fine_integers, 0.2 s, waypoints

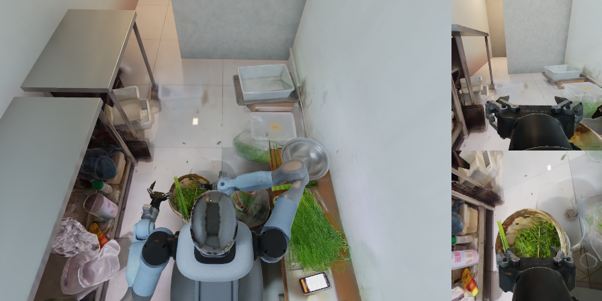R 396 86 471, 28 46 -85, -5 -87 -49, 79. L 390 312 584, 95 -15 -27, -16 -99 -1, 104. Camera -124 -21 1841, 50 -2 -86, 0 -100 2
39600,8588,47120,-26159,1678,-3542,7880,39038,31189,58367,24304,-2007,18391,10360

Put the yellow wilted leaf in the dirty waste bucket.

done
